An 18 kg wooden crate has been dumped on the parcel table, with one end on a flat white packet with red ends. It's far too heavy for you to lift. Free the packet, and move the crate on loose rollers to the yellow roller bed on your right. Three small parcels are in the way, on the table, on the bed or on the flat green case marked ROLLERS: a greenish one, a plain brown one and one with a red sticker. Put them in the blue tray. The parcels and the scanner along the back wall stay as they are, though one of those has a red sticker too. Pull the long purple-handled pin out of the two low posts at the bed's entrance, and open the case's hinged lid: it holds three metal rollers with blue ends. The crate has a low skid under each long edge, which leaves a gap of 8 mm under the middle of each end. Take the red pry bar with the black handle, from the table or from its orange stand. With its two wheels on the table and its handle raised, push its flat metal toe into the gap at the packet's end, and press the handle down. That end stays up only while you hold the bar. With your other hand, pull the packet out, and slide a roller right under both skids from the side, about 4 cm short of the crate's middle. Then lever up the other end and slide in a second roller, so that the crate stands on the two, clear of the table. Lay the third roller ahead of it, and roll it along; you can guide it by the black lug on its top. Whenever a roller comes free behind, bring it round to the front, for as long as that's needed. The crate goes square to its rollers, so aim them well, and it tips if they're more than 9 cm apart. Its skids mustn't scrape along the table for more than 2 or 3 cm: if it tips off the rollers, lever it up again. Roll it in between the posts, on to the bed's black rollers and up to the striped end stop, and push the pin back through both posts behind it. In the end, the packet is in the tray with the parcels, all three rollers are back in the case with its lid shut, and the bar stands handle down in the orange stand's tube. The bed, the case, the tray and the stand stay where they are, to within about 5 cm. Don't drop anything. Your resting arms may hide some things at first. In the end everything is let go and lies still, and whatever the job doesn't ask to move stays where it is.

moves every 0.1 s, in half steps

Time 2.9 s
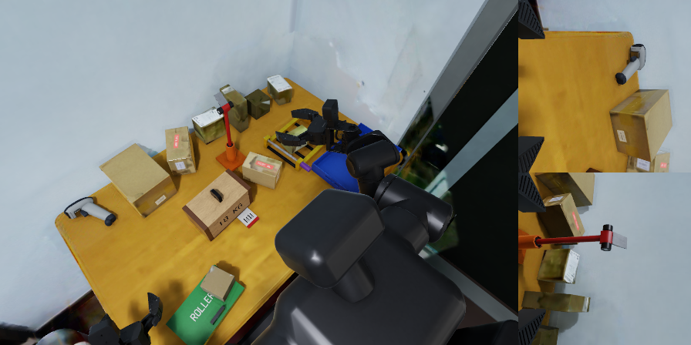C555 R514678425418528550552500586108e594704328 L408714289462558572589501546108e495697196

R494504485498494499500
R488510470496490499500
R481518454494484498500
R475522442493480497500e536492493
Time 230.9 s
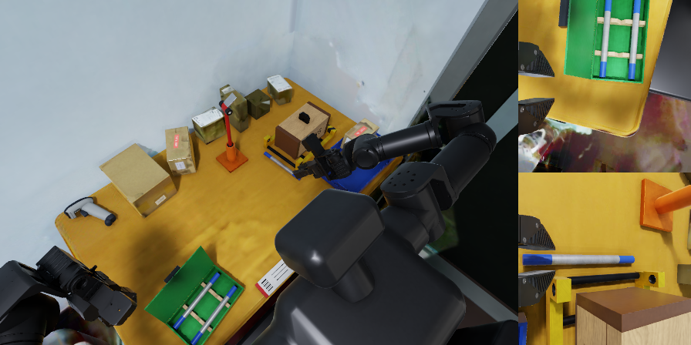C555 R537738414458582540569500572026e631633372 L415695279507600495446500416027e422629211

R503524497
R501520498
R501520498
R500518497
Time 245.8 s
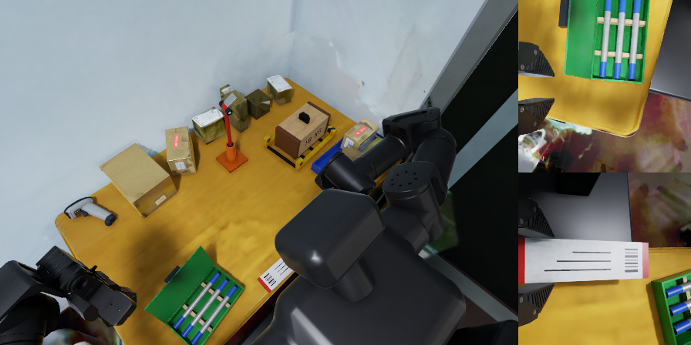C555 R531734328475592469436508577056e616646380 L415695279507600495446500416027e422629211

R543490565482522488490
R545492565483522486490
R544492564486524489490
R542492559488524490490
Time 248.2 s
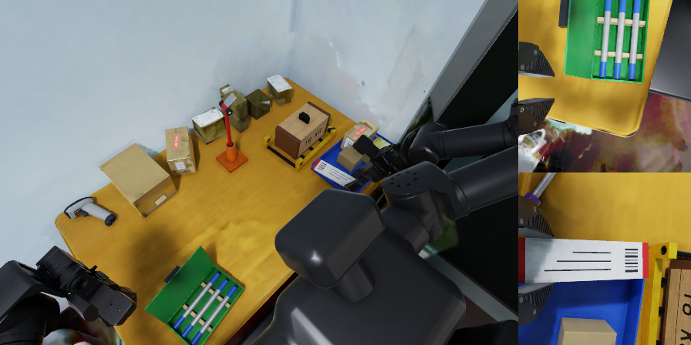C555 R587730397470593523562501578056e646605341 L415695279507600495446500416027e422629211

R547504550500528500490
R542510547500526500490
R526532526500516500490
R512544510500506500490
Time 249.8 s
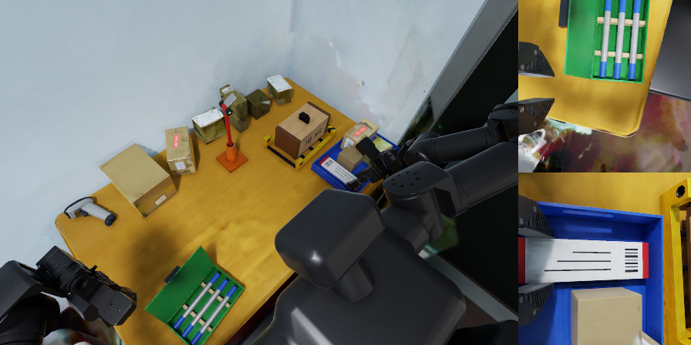C555 R594744405474592528573500568056e646614349 L415695279507600495446500416027e422629211

R504504495
R504504495
R504504495
R504504495
R504504495
R504504495
R503504497
hold
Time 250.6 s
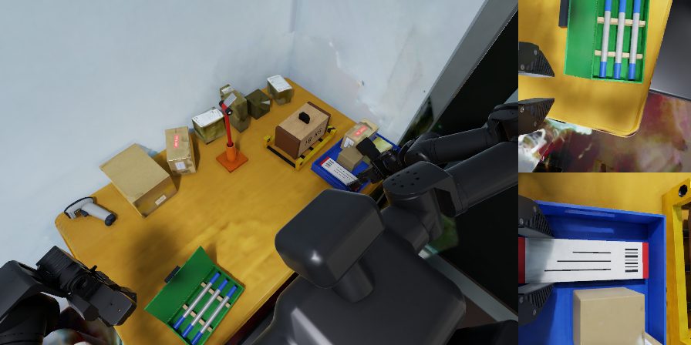C555 R594744405474593528573500568056e646614349 L415695279507600495446500416027e422629211

hold
hold
hold
R500500500498502499514 L507504513500500500540
R500500500500502500512 L516508525500502500540
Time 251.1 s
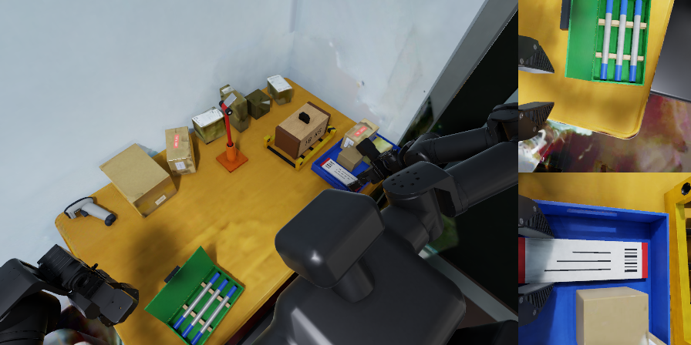C555 R594745404475593527574500567059e646614349 L416696281507600496446500416046e422629212

R496498505502500501510 L525514538500504500540
L531518548500504500527
R501486498 L533518552500504500516
R501470498 L533518552500506500508
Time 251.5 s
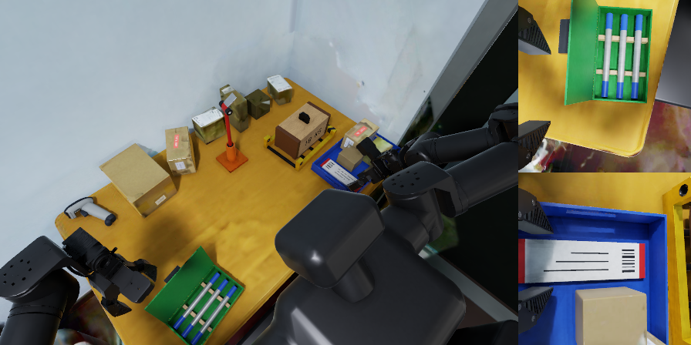C555 R594743404474593527574501567066e646613348 L422699291507600496444501417081e420627220

R497444503 L531518548
R495428503 L529518547499504502500
R496444505 L519512531
R487468482501484498483 L522512533500504500500
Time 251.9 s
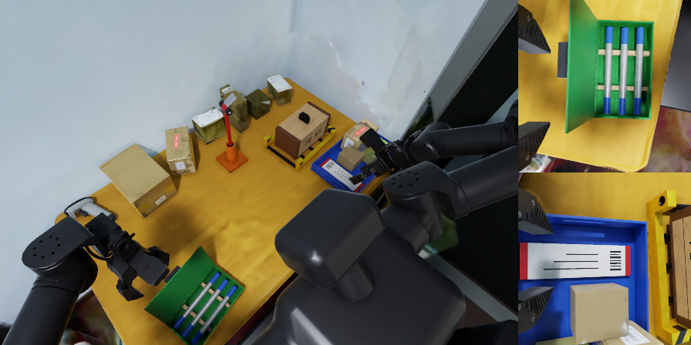C555 R594732404474593527572501569064e647607342 L427702300506600496442500419082e419625228

R476480453500470500483 L528516545
R471488441499466502488 L526516544500504500500
R472496436499464502495 L518512532
R474500430497464500500 L509508518
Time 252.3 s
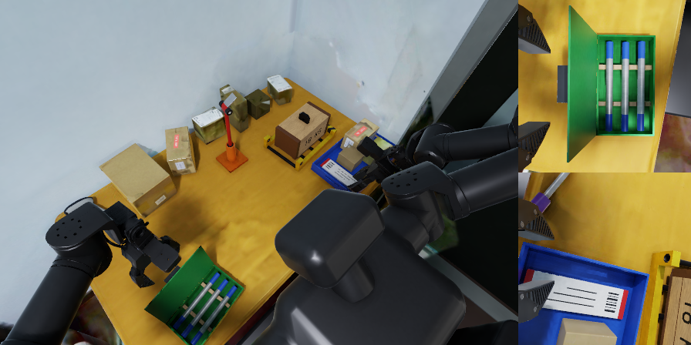C555 R587730392466592519552501586050e646603338 L432704307506600496440500420082e418625236

R477502433497468500500 L503504505
R487502459500480500500
R490502464498480499500
R487502462497472500500
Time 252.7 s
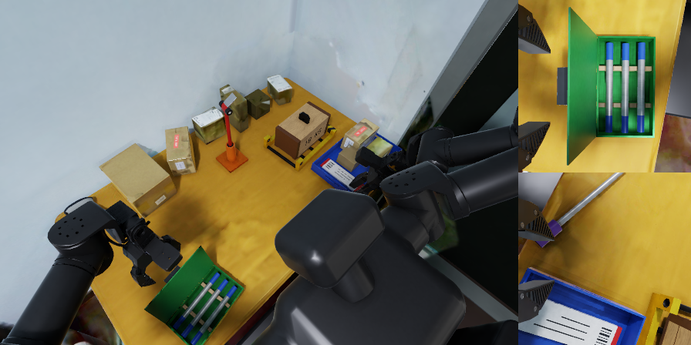C555 R583730383463592512534501594050e646601338 L432704308506600495440500420082e418625236

R490502471499478502500
R494504475500476500500
R494504475500472500500e490490515
R497504482498480499500e490492515
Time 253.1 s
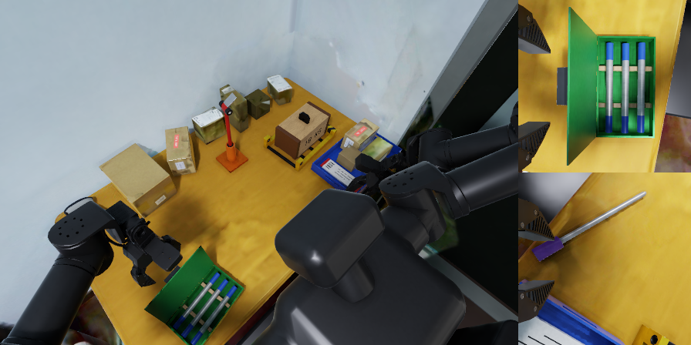C555 R581730378460592505517502599050e645600339 L432705308506600496440500420082e418625236

R502506488498474499500
R498504493502464501500
R498506496502462501500
R499508494502462501500
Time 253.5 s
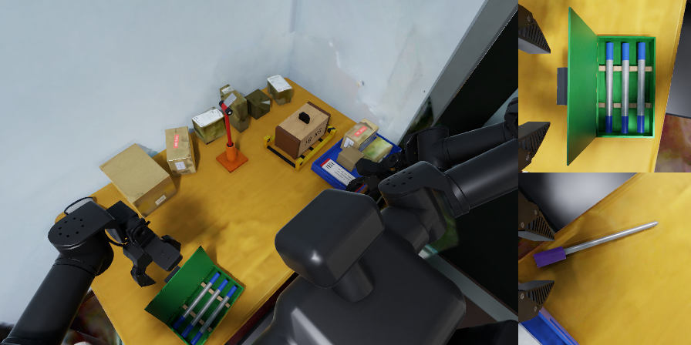C555 R581732376460591495491502600050e644601343 L432705308506600496440500420082e418625236

R497506497502462501500
R498506496502462501500
R497504500502468501500
R500504500502476501500
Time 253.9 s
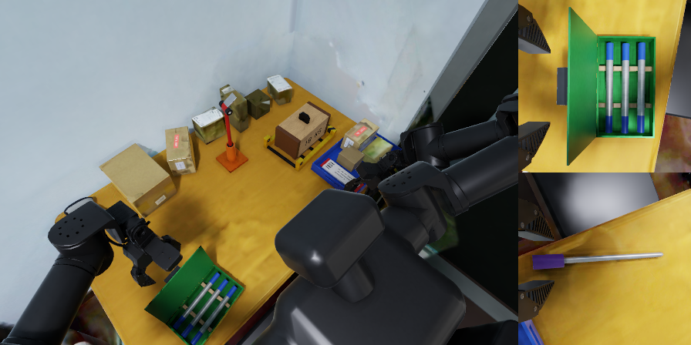C555 R580733374461591485466501594050e643604347 L432705308506600496440500420082e418625236

R497502503503488500500
hold
hold
hold
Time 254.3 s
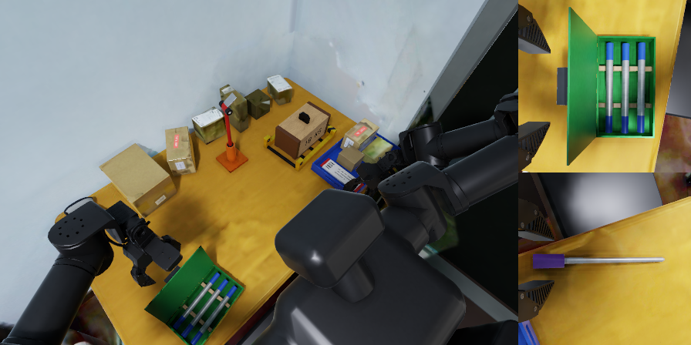C555 R580733374462591485463500593050e643604347 L432705308506600496440500420082e418625236

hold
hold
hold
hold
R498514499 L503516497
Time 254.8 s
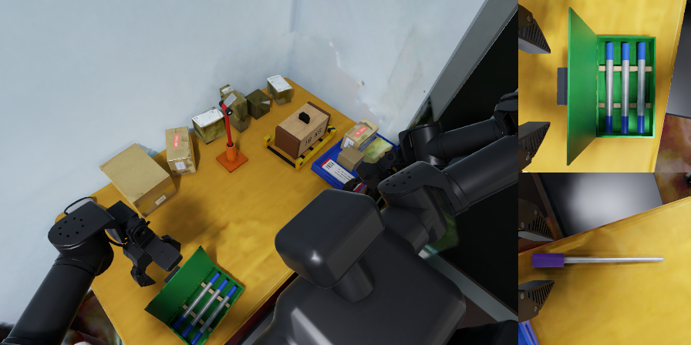C555 R580733375462591485463500593050e643605348 L432705308506600496440500420082e418625236

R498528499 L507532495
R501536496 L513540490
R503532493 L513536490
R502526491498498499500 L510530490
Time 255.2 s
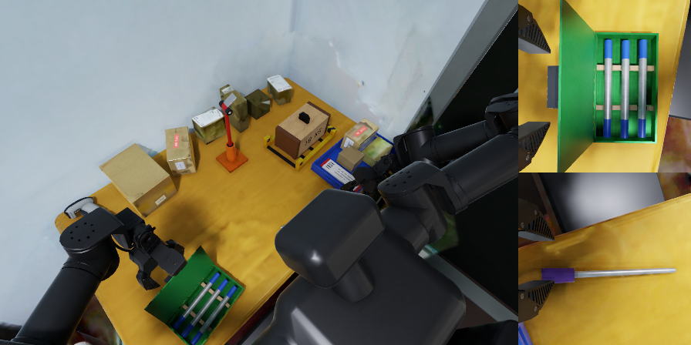C555 R579739375462591485462499593050e643608351 L433712307506600496440500420082e418627236

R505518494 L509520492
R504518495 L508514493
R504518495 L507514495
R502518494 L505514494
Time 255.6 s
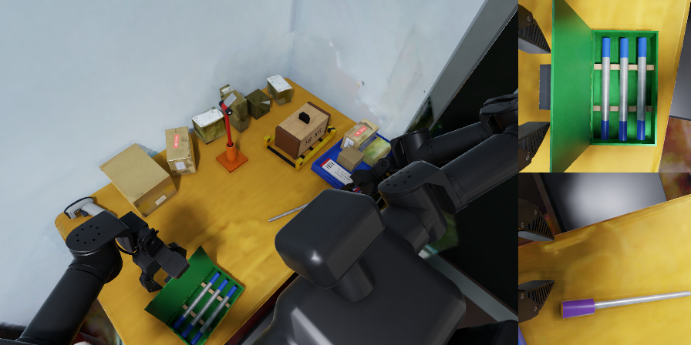C555 R578742375462591485462499592050e642611353 L434715306506600496440500420082e418628236

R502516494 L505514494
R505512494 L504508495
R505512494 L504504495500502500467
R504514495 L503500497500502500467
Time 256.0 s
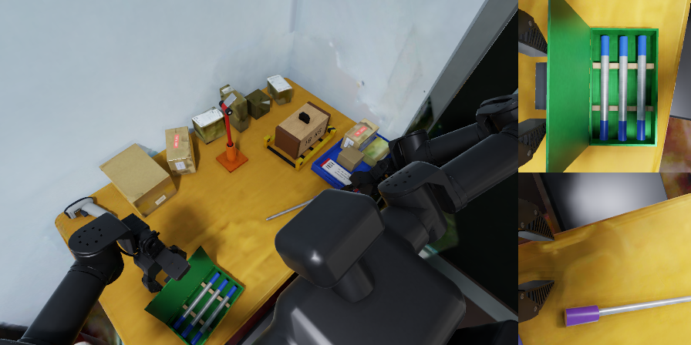C555 R578744374462591485462499592050e642612355 L434716306506600496440500420067e418629236

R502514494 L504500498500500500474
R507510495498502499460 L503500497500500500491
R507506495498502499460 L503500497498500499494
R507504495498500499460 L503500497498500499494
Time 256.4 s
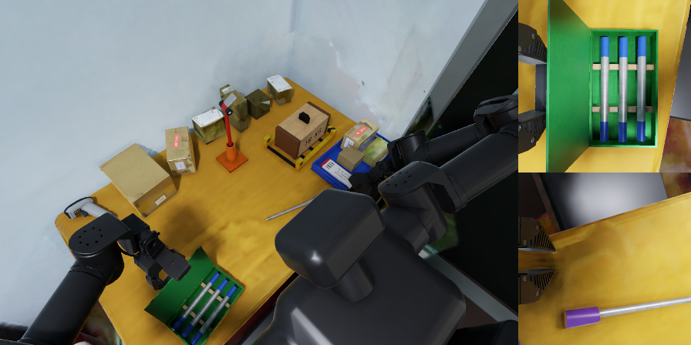C555 R577745374462591485462499592015e642613355 L434716306506600496440501420056e418629236

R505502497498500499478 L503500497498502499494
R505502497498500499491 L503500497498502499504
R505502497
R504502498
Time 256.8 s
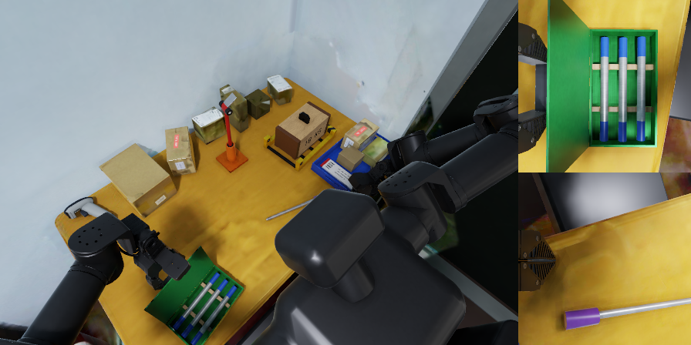C555 R578745374462591484462500592000e642613355 L434716306506600496440501420056e418629236

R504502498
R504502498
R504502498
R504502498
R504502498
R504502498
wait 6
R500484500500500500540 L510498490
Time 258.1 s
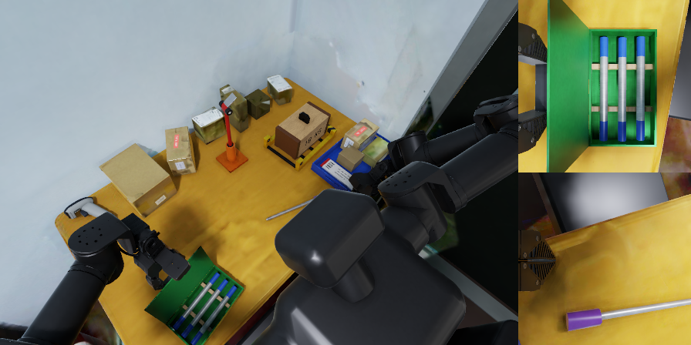C555 R578745373462591484462501592003e642613355 L435716306506600496440500420056e418629235

R500468500500500500540 L521494484
R486458514502500501540 L534490474
R474456526503500503524 L542488467
R456466542503498503512 L546492465
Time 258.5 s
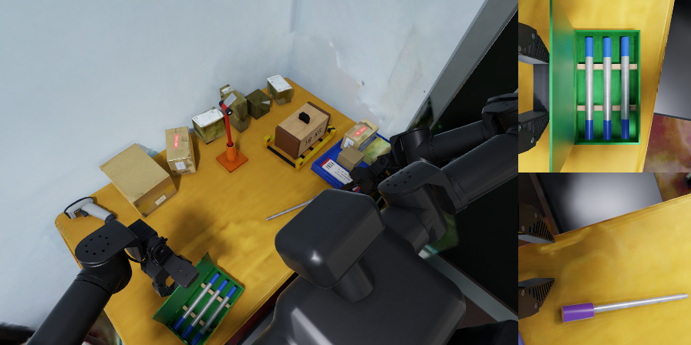C555 R576738375463591483462502593046e642610353 L441714300506600495440500420056e418629230

R446478551503498503505 L548496466
R435482555 L548502466
R438484555503498503500 L548508466
R443490549 L546514468e504524473
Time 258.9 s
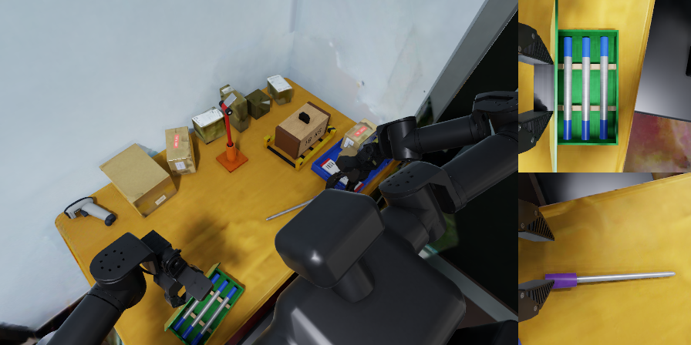C555 R566736384462591483461502592049e641615358 L450715294506600496440500420056e419630225

R448496543504496501500 L546520468e504526475
R463514524 L546526468
R473528511 L544530471
R486534502 L540536473
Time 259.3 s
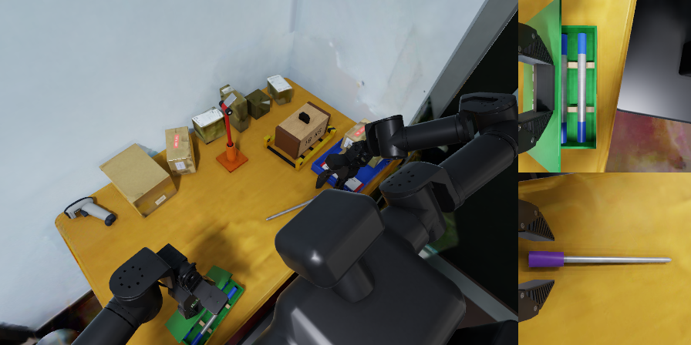C555 R559740388462591484460499592049e638620363 L458721288506600495439500420056e419635221

R494536495 L537540476
R495530496 L533544478
R495522496 L529544480
R498512499 L519526489
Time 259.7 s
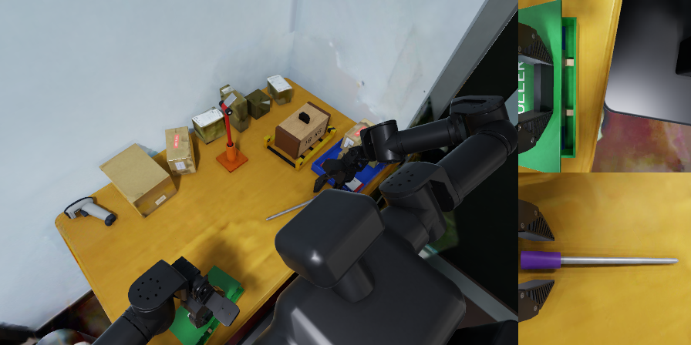C555 R558745387462591484460500592049e636624366 L464729283506600496439500421056e419638220

R500504500500500500460 L513524493
R502502501500500500460 L513528493
R500500500500500500460 L513526493
R500500500500500500479 L509522495e501518498
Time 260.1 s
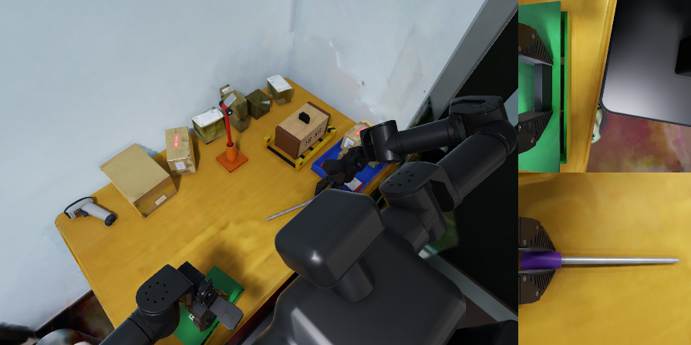C555 R558745388462591483460500592022e636624366 L465734282506600495439500421056e419640221

R500500500500500500479 L508520496e501518498
R500500500500500500479 L507516498
L506514499
L504510501
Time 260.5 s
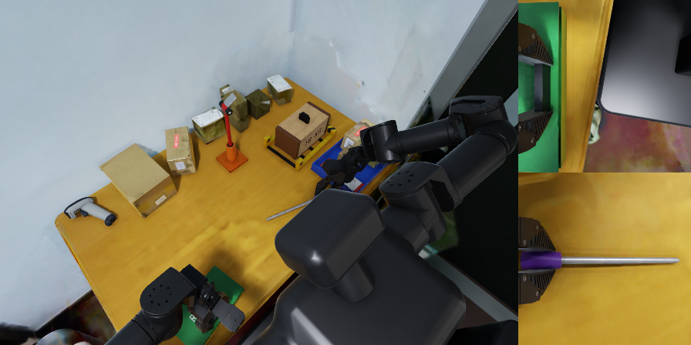C555 R558745388462591483460500592022e636624366 L466737281506600495439500421056e420642221

L504510501
L504512501
L504514501
L503508500
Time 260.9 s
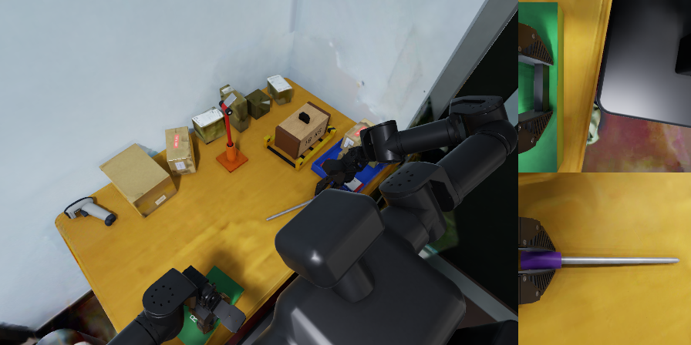C555 R558745387462591483460500592022e636624366 L467738281506600495439500421056e420643222

L502504501
L502504501
L502502501
L502502501
L502504501
L502504501
L502502501
R506480499500506500490 L502502501502498501525
R511458496500510500490 L502504501502498501525
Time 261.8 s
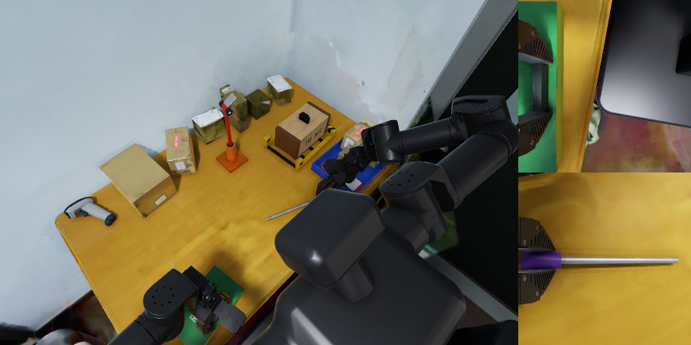C555 R559744386462591483462501593022e637622364 L467739281506600495440500420066e420643222

R524462496502522501490 L503502503500500500520
R532476498503532503490 L500500503501500498507
R546490488500534500490 L497486503
R547490484499534502490 L496472505
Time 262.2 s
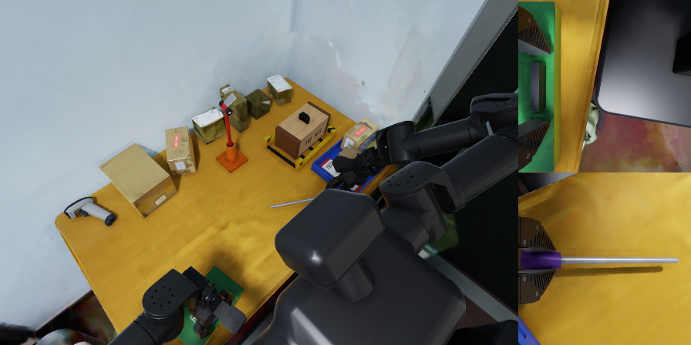C555 R566739385459591493484500599022e641614357 L467737280507600495439500421080e420642221

R543490485499532502490 L493448505
R541492487500532500490 L493430502
R526494490502522501490 L492444507
R523494490499518502490 L480452497
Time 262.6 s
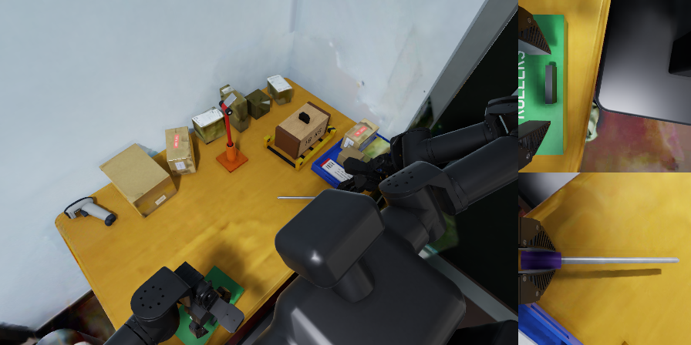C555 R574738383458591501504500600022e643609350 L466726279507600494439500421080e421639216

R523492493499522502490 L468448479
R525492494502522501490 L464446481
R515494494502514501490 L476464491
R518494494500516500490e499482489 L479470494
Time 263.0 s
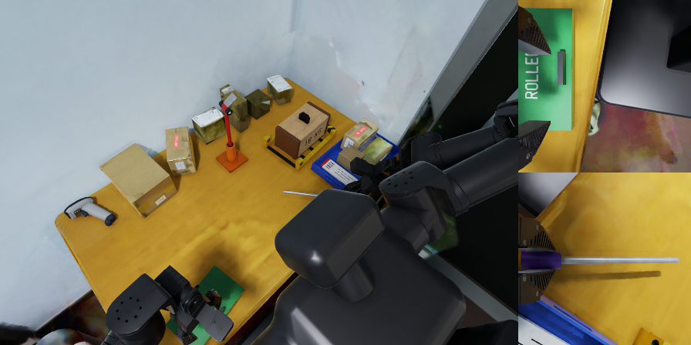C555 R578737382458590507517500598022e644606346 L461718275507600495439500421080e424637206

R522492495502520501490e500480484 L480470489
R526494490500518500490 L481472492
R519496492499514502490 L484478495
R514496496499516502490 L489488501
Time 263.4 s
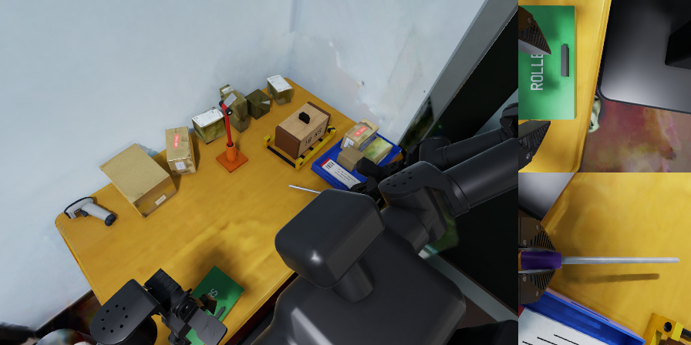C555 R583736381459590512529500596022e645603343 L458713272507600495439500421080e427637202

R515496497500520500490 L493496505
R511496496502516501490 L496500505
R511496496502514501490 L496500505
R507496498502510501490 L496498505
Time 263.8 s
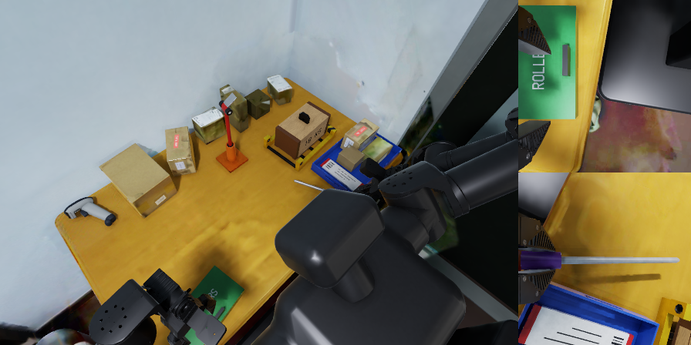C555 R586736380461590517540500592022e645602340 L458713272507600495439500421080e427637202

R506496499500520503490 L497498503
R504498501500532503490 L497500503
R503500500502534501490 L497500503
R496500499502534501490 L497498503
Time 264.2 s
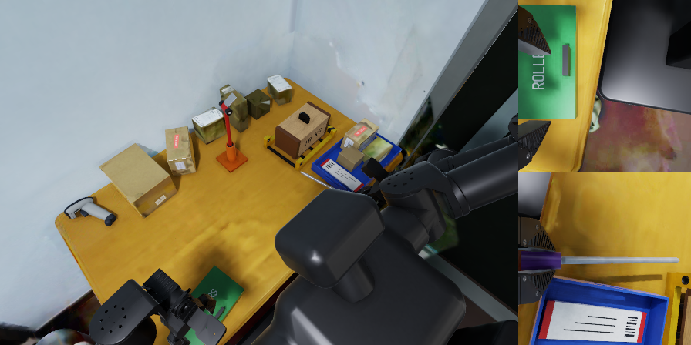C555 R588736380465590526559499580022e646602338 L458713272507600495439500421080e427637202

R496500499500528503490 L496498505
R493500499500520503490 L496500505
R494498501499512502490 L497500503
R491498498 L497498503
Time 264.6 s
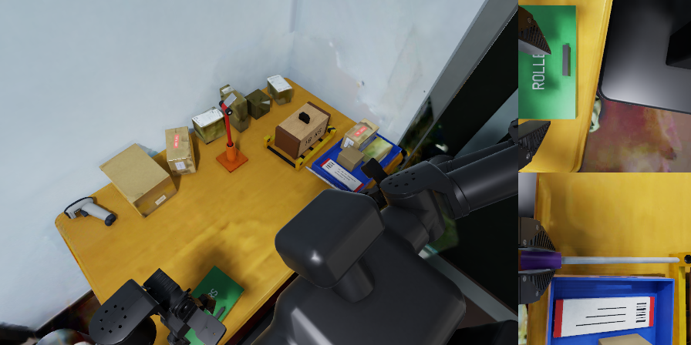C555 R588737379468590530569501572022e647604337 L458713272507600495439500421080e427637202

R495498503 L497498503
R495496506 L497498503
R495496506 L497498503
R495496506 L497498503
R495496506 L499500504
R495496506
R496496505
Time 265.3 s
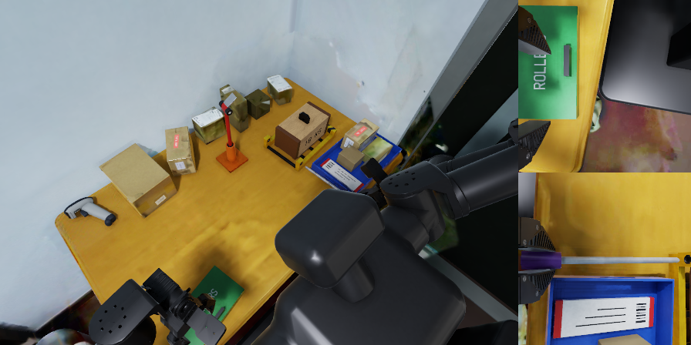C555 R587737379468590530569501572022e647604337 L458713273506600495439500420080e427637202

R497498503
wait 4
R492498507
R487498513
R482498516
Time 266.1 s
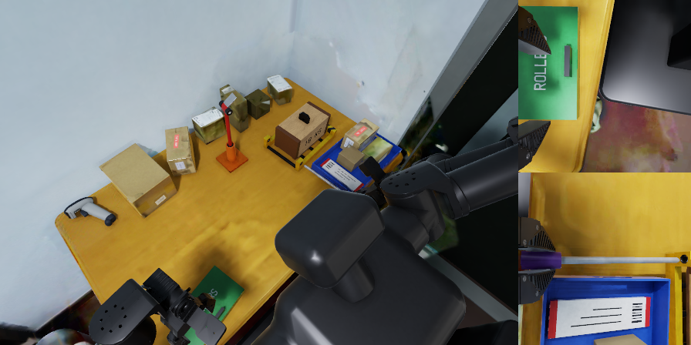C555 R586736381468590530569501572022e647605338 L458713273506600496440500420080e427637202

R479500519
R481500521
R481500518
R477500522
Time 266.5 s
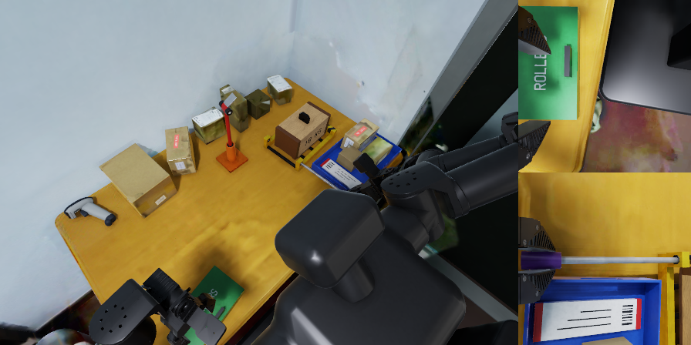C555 R582736385468590530569501572022e647607342 L458713273506600496440500420080e427637202

R472500529
R463498540
R454498548
R447498553
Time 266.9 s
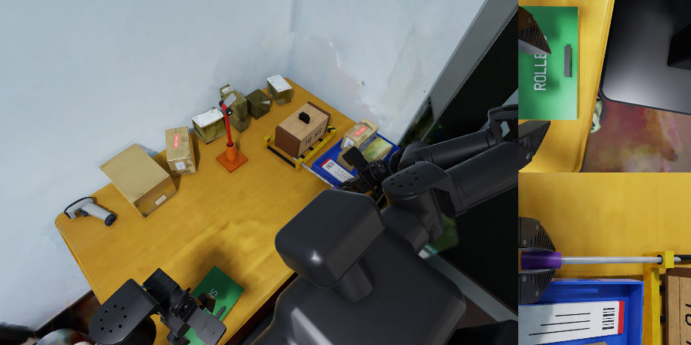C555 R574737392468590529570501572022e645612349 L458713273506600496440500420080e427637202

R446498554
R446498551
R447496550
R452496546
